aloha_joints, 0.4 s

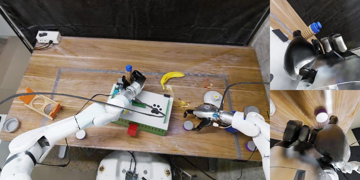R joints -53 -55 -4 -78 -23 57 33, 437 -281 63, -18 30 -94, -87 -49 1, 68, tips -36 -123 242, -33 -203 243, -7 -144 142, 13 -146 137, 32 -150 128. L joints 11 40 74 -106 120 -17 -29, 661 46 148, 87 42 -26, 44 -90 0, 57, tips -39 135 234, -40 204 235, -12 153 144, 5 159 133, 24 162 123. Camera 111 -8 1038, 46 2 -89, 5 -100 0
[0.190, 0.704, 1.285, -1.845, 2.095, -0.288, -0.510, 0.60, -0.039, 0.135, 0.234, -0.040, 0.204, 0.235, -0.012, 0.153, 0.144, 0.005, 0.159, 0.133, 0.024, 0.162, 0.123, -0.928, -0.963, -0.062, -1.362, -0.395, 0.993, 0.571, 0.71, -0.036, -0.123, 0.242, -0.033, -0.203, 0.243, -0.007, -0.144, 0.142, 0.013, -0.146, 0.137, 0.032, -0.150, 0.128]

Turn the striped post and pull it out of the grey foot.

[0.180, 0.703, 1.286, -1.805, 2.101, -0.279, -0.479, 0.63, -0.039, 0.135, 0.234, -0.040, 0.204, 0.235, -0.012, 0.153, 0.144, 0.005, 0.159, 0.133, 0.024, 0.162, 0.123, -0.946, -0.989, -0.044, -1.405, -0.351, 0.967, 0.600, 0.74, -0.035, -0.123, 0.242, -0.033, -0.203, 0.243, -0.007, -0.144, 0.142, 0.013, -0.146, 0.137, 0.032, -0.150, 0.128]
